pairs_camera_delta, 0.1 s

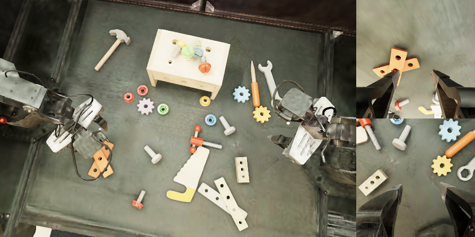R 250 25 576, -35 -2 94, 57 -80 19, 55. L -226 51 636, 24 42 87, 68 -72 16, 51. Camera 695, 0 -22 -98

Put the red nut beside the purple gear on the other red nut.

R: position x=+0 y=+0 z=+0 rotation rx=+0.0 ry=-0.1 rz=+0.1 | L: position x=+24 y=-47 z=+2 rotation rx=+0.3 ry=-4.1 rz=-19.2
